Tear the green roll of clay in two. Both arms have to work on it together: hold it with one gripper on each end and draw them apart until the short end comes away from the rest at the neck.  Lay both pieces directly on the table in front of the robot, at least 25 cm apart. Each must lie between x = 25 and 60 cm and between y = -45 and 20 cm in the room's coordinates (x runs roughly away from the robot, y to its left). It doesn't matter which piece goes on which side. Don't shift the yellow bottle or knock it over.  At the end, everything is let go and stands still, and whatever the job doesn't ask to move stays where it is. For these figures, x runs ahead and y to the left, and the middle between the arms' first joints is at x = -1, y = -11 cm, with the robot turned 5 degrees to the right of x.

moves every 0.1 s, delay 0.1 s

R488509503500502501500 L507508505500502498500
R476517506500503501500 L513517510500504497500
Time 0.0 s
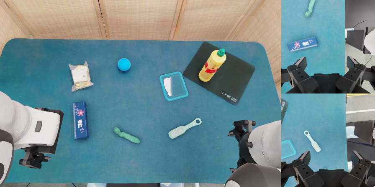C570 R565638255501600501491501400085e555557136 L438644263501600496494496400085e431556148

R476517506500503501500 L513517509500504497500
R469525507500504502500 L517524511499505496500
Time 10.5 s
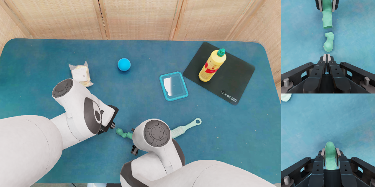C570 R502706272487599508455501411020e547557209 L473706288531594487456503410001e444558221

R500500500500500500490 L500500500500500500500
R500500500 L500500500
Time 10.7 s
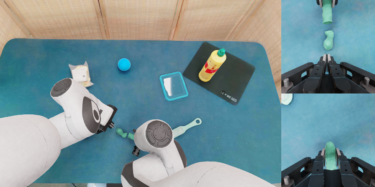C570 R503706272487599507455501411020e547557209 L472706288531594487456503410001e444558221

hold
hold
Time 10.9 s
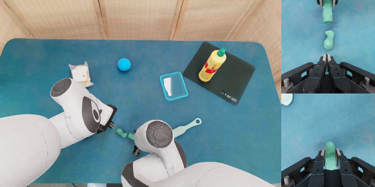C570 R503706272487599508455501411020e547557209 L472706288531594487456503410001e444558221

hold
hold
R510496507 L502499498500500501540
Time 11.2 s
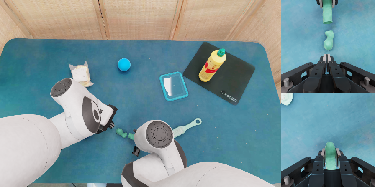C570 R503706272487599508455501411020e547557209 L472706288531594487456503410001e444558221

R522493513 L505499496501501502540
R533491521 L509498494502502504540
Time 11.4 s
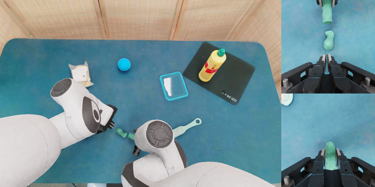C570 R503706272487599508454501411020e547557209 L472706288531594488456503410008e444558221

R542489526 L512498492502503506540
R544488526 L512498489502503508538
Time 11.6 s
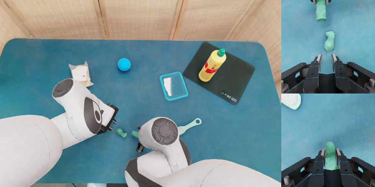C570 R508706276487599509454502411020e549557209 L474706288530595488455504411026e445558221

R543489525497498500490 L511498488502503509530
R540490524497498500490 L510498488502502509521
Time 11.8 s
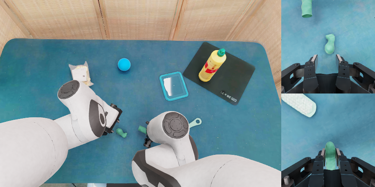C570 R515705280487599510453503412020e552557210 L476707287527596489453503412043e446558221

R537491524497498500490 L509498488503502508512
R536493526497498500490 L506501490503502508500
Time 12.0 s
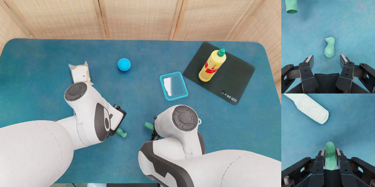C570 R521704284488599509453503412020e554557210 L478707286524597490451503413058e448558220

R537496527496498501490 L504503490503502509500
R537499528496497501490 L503505491503502509500
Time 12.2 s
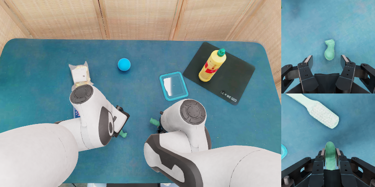C570 R527703288488599509453503412020e556557211 L479708285521597491449503414059e449558220

R535502528496497501490 L501507493503502509500
R530503525497498502490 L499508495502501508500
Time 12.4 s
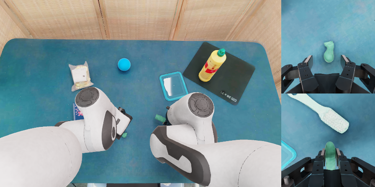C570 R533702292489599509453503412020e558558212 L480709284517598492448502415059e450558220

R524504521497498502490 L497509497502501507500
R519503517497498502490 L496508498501501506500
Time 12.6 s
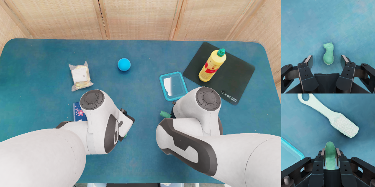C570 R538703296489599509453502412020e559559214 L481710283514599493446502416059e451559220

R514502513497497501490 L495507498501500505500
R511501511497497501490 L496506499501500505500
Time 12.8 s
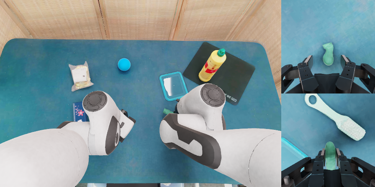C570 R541704299489599508453502412020e561560216 L481711283512599494446501416059e452559220

R507500507497497501490 L496503499501499504500
R507499505497497501490 L497503499501499504500
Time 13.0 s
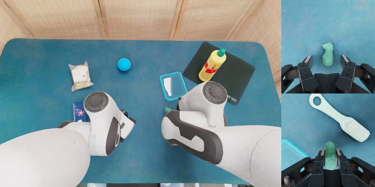C570 R543704301488599508453502412020e561561217 L481712283511599494445501416059e452560221

R507499505497497501490 L497502499501499503500
R508499505497497501490 L497502499
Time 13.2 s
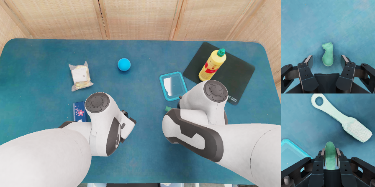C570 R543704302488599508453502411020e562561218 L481712283511599494445501416059e453560221

R509499506498498501490 L497503499
R510499506498498501490 L497503498
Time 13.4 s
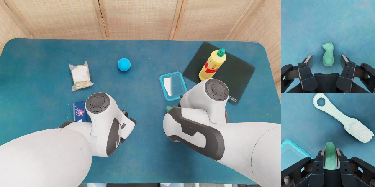C570 R544704302488599508453501412020e562561218 L481713283510599495445501416059e453560221

R508499504498497501490 L497502498
R505499502497497501490 L497501498
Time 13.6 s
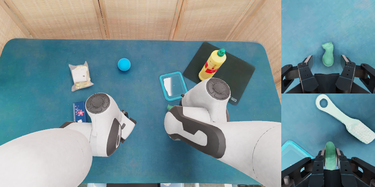C570 R545705303488599508453502412020e562562218 L481713283510599495445501416059e453560221

R503498501497497501490 L498501499
R501498500497497501490 L498500499
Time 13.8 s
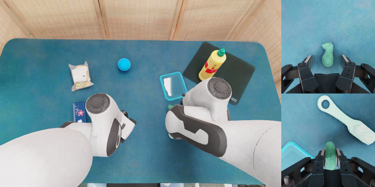C570 R546705304488599508453501412020e563562219 L481713283510599495445501416059e453560222

R501497500498497501490 L498500499
R501497499498497501490 L498500499
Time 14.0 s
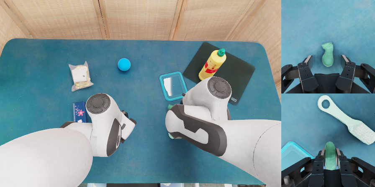C570 R546705304488599508453501412020e563562219 L481713283510599495445501416059e453560222

R501497499498497501490 L497500499
R501497499498497501490 L497500499
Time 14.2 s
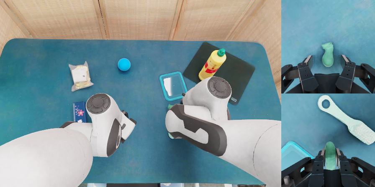C570 R546705304488599508453501411020e563562219 L481713283510599495445501416059e453560222

R501497499498498501490 L498500499
R501497499 L498500499
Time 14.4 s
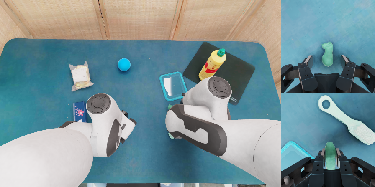C570 R546705304488599507454501411020e563562219 L481713283509599495445501416059e453560222

R500498500 L498500499
R498498499
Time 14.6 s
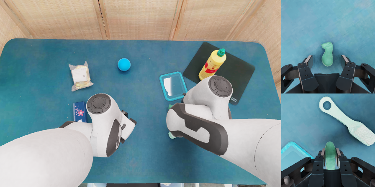C570 R547705304488599507455500411020e563562219 L480713283509599495446501416059e453560221

R498498499
R498498499
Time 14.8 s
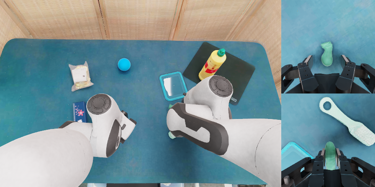C570 R547705304488599506455500411020e563562219 L480714283509600495446500416059e453560221

R498498499
R498498499
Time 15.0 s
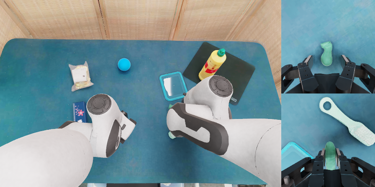C570 R547705304488599506455500411020e563562219 L480714283508600495446500416059e453560221

R498498499 L500499500500500500460
R498498499 L500499500500500500460
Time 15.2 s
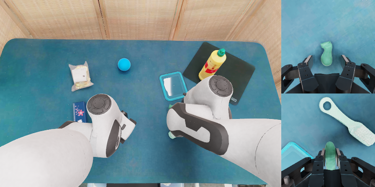C570 R547705304488599506455500411020e563562219 L480714283508600495446500416057e453560221

R498499499 L501499500500500500460
R498499499 L501499500500500500460
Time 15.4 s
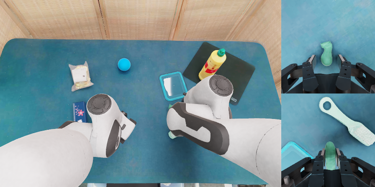C570 R547704304488599506455500411020e563562219 L480714283508600495446500416042e453560221

L501499500500500500463
L500499500500500500472
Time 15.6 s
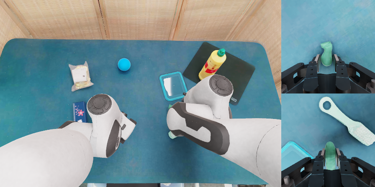C570 R547704304488599506455499411020e564562219 L480714283508600495446500416025e454560221

L500499500500500500478
L500499500500500500478
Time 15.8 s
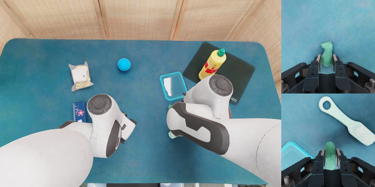C570 R546704304488599506455499411020e564562219 L480714283508600495446500416022e454560221

L500499500500500500478
hold
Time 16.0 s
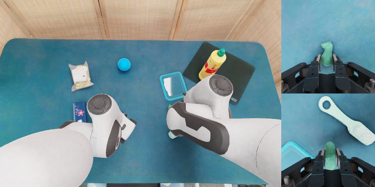C570 R546704304487599506455499411020e563562219 L480714283508600495446500416022e454560221

hold
hold
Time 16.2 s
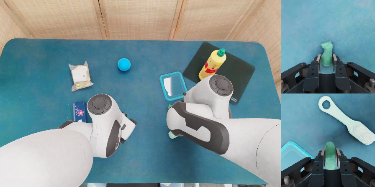C570 R546704304487599506455499411020e563562219 L480714283508600495446500416022e454560221

hold
R500502500 L496490501
R500506500 L492481502
R500510500 L481476504
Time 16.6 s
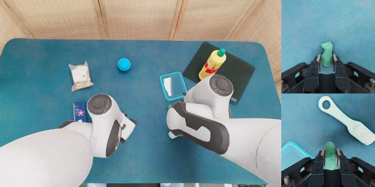C570 R546704304487599506455499411020e563562219 L480713283508600496446500416022e453560221

R500514500 L472474504
R500517500 L463480504
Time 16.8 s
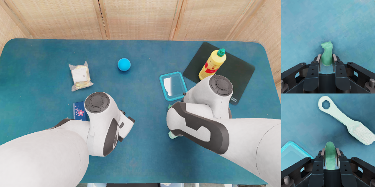C570 R546705303487599505455499411020e564562219 L477711285507600497446501416022e452559220

R501518502 L461487503497501499490
R501515504 L468493501497502499490
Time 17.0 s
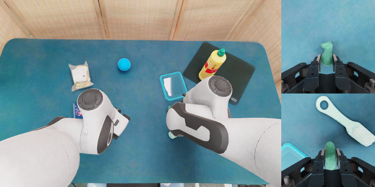C570 R546706302487599504455498411020e564563220 L472708287507600497447501415022e450557218

R502514506 L474500500497502499490
R502512507 L480504500498503498490
